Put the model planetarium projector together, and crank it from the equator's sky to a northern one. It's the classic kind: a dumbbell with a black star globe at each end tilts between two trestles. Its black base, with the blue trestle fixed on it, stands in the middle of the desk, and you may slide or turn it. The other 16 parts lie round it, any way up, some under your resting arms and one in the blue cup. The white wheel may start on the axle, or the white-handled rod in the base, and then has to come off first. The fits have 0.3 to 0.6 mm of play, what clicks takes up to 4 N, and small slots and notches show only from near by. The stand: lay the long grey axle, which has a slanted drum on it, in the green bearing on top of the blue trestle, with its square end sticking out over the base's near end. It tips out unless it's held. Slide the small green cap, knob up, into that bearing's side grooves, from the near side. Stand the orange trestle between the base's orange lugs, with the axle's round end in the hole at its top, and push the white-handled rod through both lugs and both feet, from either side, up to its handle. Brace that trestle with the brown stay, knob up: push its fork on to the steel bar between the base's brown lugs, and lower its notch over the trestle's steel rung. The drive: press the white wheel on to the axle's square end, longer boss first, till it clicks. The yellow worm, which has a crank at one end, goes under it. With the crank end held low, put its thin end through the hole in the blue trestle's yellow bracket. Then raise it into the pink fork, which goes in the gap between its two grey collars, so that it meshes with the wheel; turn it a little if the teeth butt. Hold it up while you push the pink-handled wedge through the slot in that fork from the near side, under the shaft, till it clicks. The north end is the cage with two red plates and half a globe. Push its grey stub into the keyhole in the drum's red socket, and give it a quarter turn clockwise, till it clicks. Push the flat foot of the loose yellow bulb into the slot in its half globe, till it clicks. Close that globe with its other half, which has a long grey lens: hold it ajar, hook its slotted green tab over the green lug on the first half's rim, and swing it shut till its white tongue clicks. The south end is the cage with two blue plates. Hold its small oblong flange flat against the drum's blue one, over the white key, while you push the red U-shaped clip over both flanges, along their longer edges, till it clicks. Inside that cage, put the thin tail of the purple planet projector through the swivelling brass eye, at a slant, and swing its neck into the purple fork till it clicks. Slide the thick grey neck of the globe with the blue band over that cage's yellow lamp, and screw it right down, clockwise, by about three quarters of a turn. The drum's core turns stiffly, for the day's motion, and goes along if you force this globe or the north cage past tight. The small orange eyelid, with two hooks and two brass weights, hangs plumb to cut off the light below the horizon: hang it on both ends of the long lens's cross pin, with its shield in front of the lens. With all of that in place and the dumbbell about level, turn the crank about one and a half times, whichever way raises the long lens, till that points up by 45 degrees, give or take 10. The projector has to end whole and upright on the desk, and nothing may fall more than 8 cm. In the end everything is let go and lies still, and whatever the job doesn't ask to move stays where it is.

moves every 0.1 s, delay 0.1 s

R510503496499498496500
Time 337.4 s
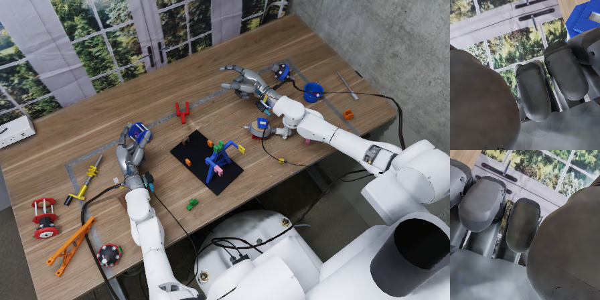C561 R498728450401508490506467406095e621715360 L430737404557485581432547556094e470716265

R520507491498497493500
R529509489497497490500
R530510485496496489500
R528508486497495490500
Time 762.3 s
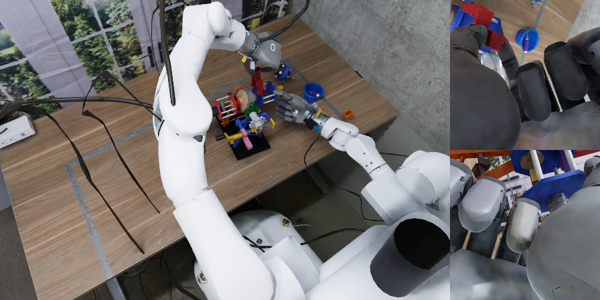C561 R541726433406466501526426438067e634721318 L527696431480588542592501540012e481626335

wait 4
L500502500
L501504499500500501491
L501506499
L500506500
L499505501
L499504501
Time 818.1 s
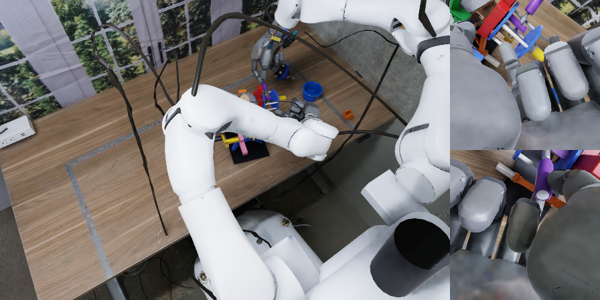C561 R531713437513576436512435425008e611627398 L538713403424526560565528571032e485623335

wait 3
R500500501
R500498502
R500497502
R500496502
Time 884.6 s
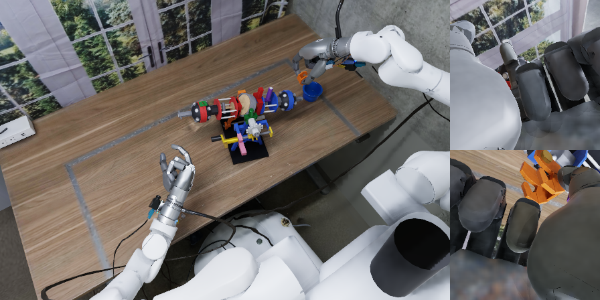C561 R559697426492599493527496404021e662664363 L456722375443479580575448540033e442683256

R472489493499500501490 Le503505493
R466485491e484467523
R480491495e489483515
R480493495500499500490
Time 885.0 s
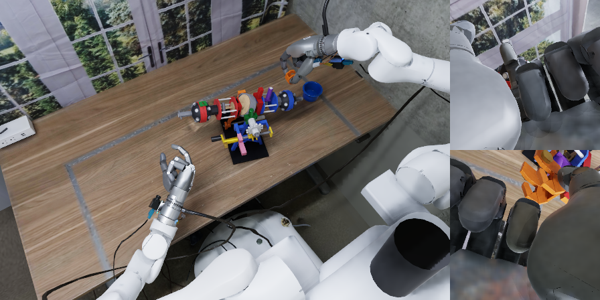C561 R549693424491599492526495404021e658656370 L456722375443479580575448540033e443684255

R471492493
R463489491499499501490
R471491492e470519532
R464490488e462521535 L502502499499501500500
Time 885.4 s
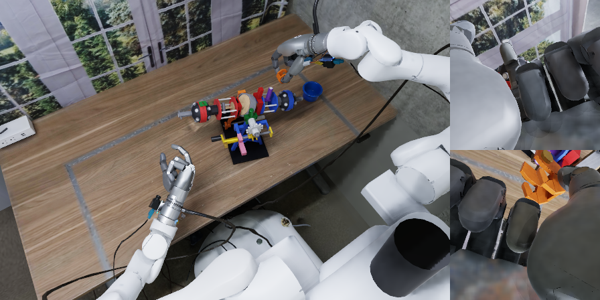C561 R541691422490599491526494404021e651656378 L456722375443479580575448540033e443684255

R462492487 L503504499498503501500
R463494488499499501490 L504504499497503501500e501498493
R477497492 L501503500e501500492
R478499494 L502502499498501500500
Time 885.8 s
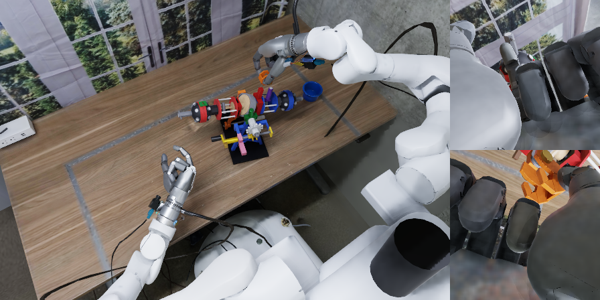C561 R527688418489599490527493404021e636662390 L457724375446481582577450539033e443683254

R471499494499500501490 L503503500497502501500
R465500490e466490517 L504503500497503501500
R479500495e481487510 L502502500
R479500496
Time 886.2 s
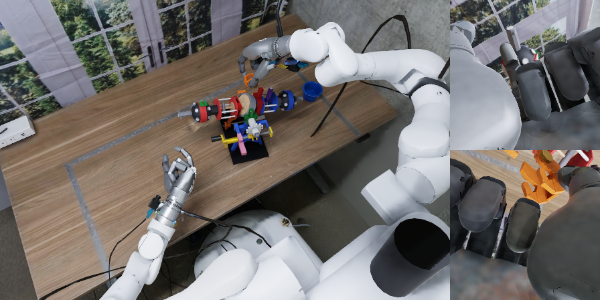C561 R516687415487599489528493404021e625661396 L458725375448483584579452539033e443682252

R471502494499500501490
R465503490
R479503496e479491506
R479503496e478490505
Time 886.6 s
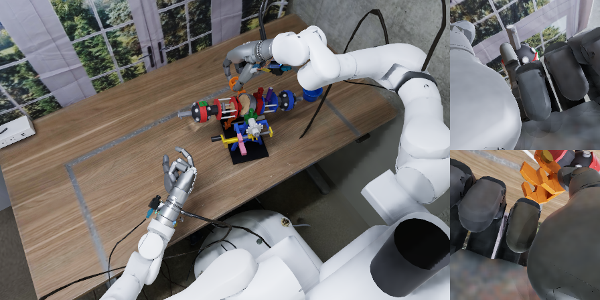C561 R505688412487598488529492405021e613658399 L458725375449484584579452539033e443682252

R472503495
R465504492499500500490
R479503497 Le502503495
R479502498 Le502503495
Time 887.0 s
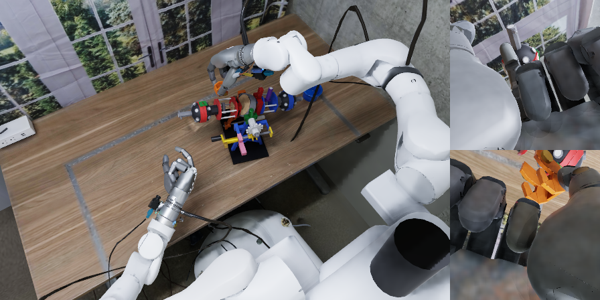C561 R494689409487598487529491405021e601656401 L458725375449484584579452539033e443682252

R471503496
R465506491
R479507496
R479506497
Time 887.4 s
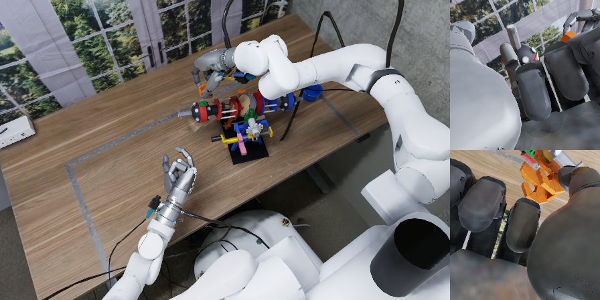C561 R482690406486598487529491405021e588659399 L458725375449483584579452539033e443683251

R471505496
R465505492
R479504498
R479504498
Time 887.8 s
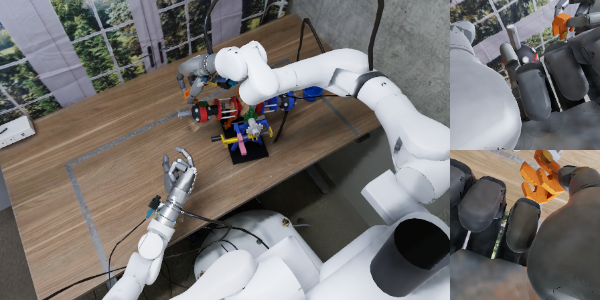C561 R471691403486598486529491405021e578660397 L458725375449483584579452539033e443683251

R471506497
R466508492
R480506498
R482513498
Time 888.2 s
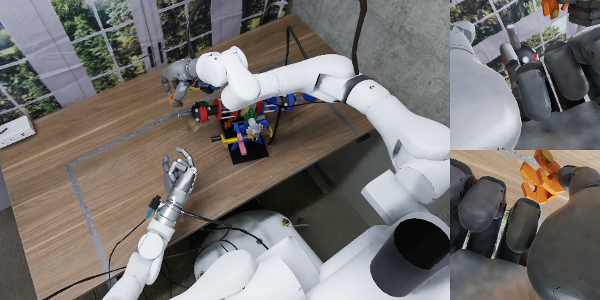C561 R460693401486598487529492405021e569661392 L458725375449483584579452539033e443683251

R475519497 Le502503495
R471522493 Le503503495
R484515498
R498517501
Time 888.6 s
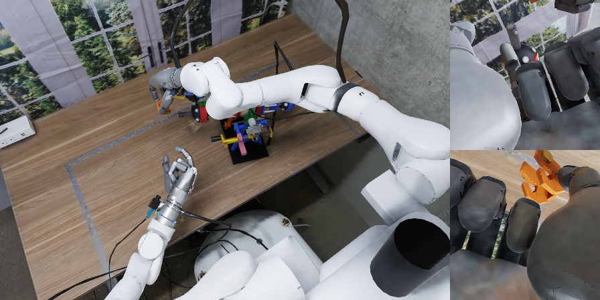C561 R451699399486598487529492405021e562665387 L458725375449484584579452539033e444683250

R503520503
R504522502
R503518502
R502514501
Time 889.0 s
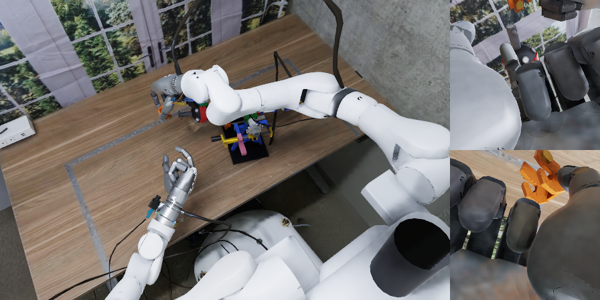C561 R451706400486598487528491404021e562670386 L458725375449483584579452539033e444683250

R503511502
R504508502e506515498
R504507502e506515497
R503509500
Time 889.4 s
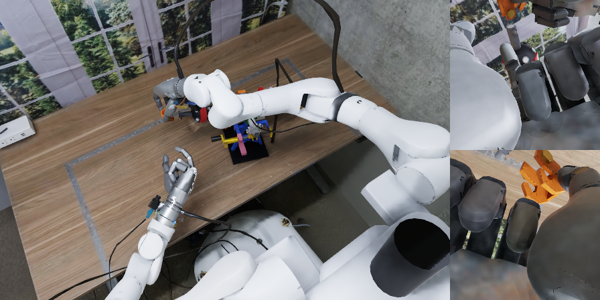C561 R452710400487598487528492404021e564674386 L458725375449483584579452539033e444683250

R503508500
R504507503
R502504503
R501501502 Le502502496
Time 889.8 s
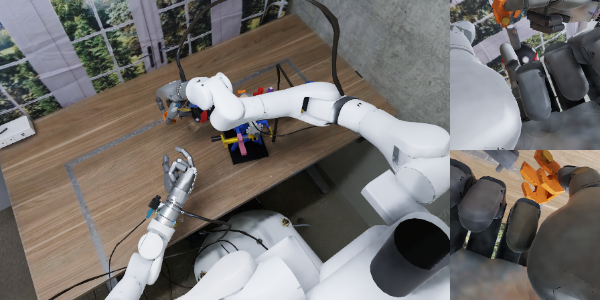C561 R454713400487598487528491404021e565677385 L458725375449483584579452539033e444684250

Le502502496
hold
hold
hold
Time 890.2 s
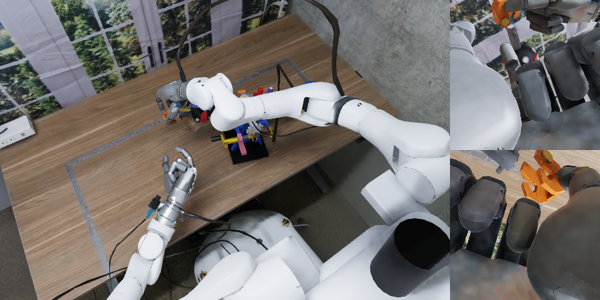C561 R454713400487598487528491404021e565677385 L458725375449484584579452539033e444684249

hold
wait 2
R502501500
R505502501
R506502502
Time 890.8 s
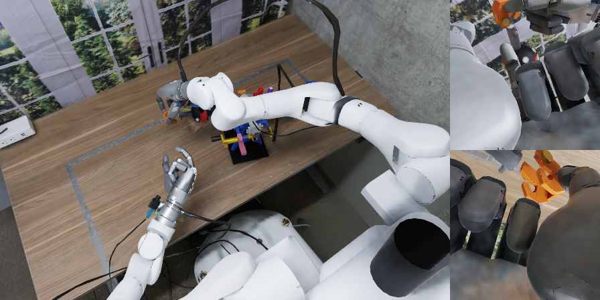C561 R454713401486598487528491405021e566677385 L458725375449484584579452539033e444684249

R507502502
R505501500
R503501500
R502501500e502507498
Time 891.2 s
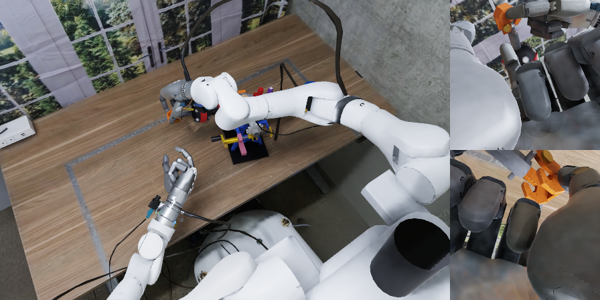C561 R456713401486598487529491405021e568678386 L458725375449484584579452539033e444684249

R503501501e503508498
R502502499
R501501499
R502501500
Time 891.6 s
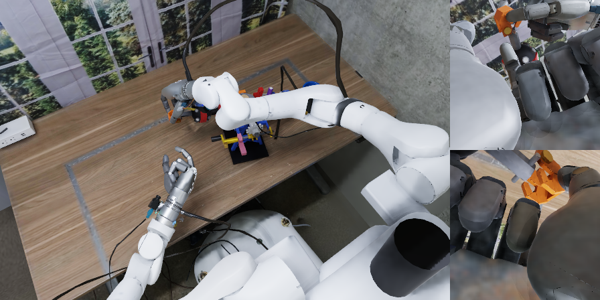C561 R457714401486598487528491404021e568680386 L458725375449484584579452539033e444684249

R503501501
R503501500
R502501499
R502501500
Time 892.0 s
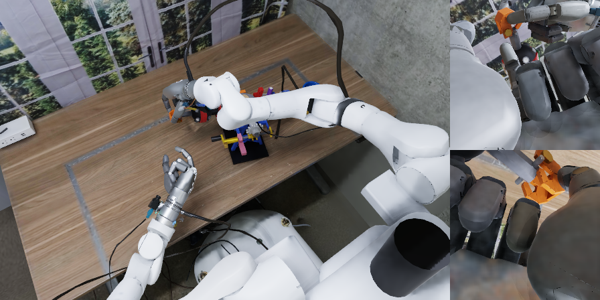C561 R458714402486598487528492404021e569680386 L458725375449484584579452539033e444684249

R503501500
R503501500
R502501500
R502501500
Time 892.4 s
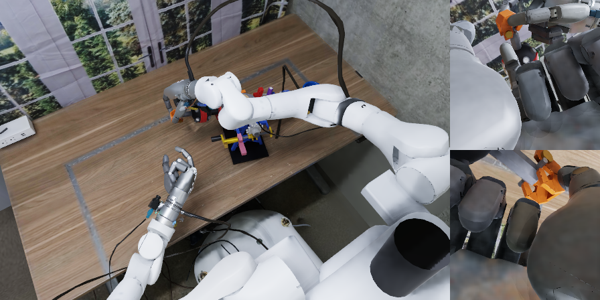C561 R459714402486598487528491404021e570680386 L458725375449484584579452539033e444684249

R502501500
R502501500
R503501500
R503501500
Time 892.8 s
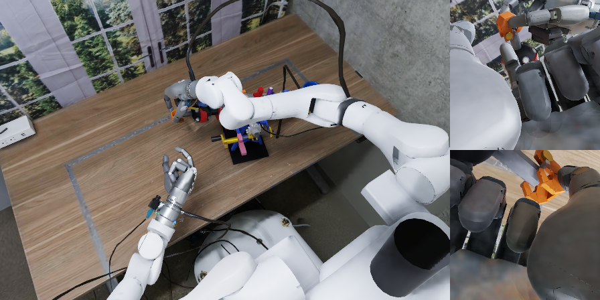C561 R460714402486598487528492404021e571680387 L458725375449484584579452539033e444684249

R504501500
R504501500
R503501500
hold
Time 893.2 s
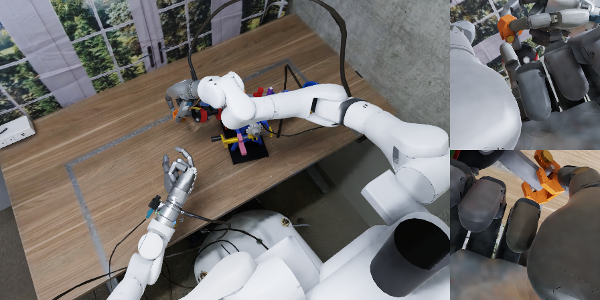C561 R461714402486598487528492405021e572681387 L458725375449484584579452539033e444684249

R502501500
Re502505498
Re501505498
hold
